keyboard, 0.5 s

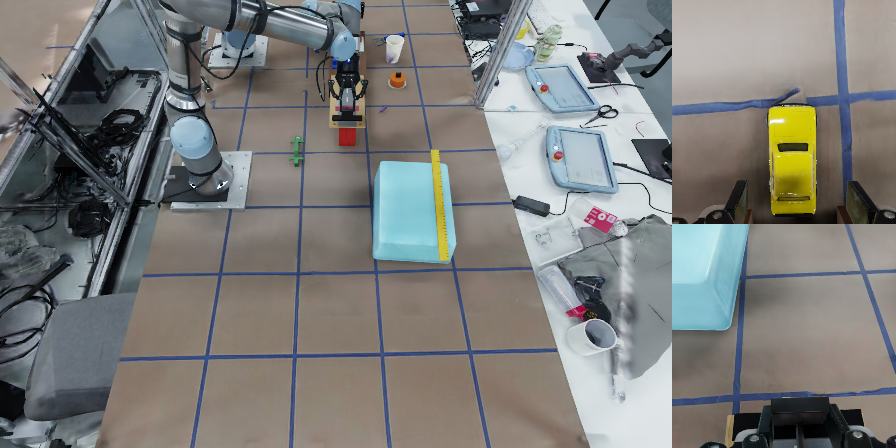R 30 841 935, -1 78 -62, -100 0 1, 40. L 43 918 1543, 0 100 0, 100 0 -6, 70. Camera 997, -1 87 49, 100 1 0

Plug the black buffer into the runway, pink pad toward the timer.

R> f2 x40
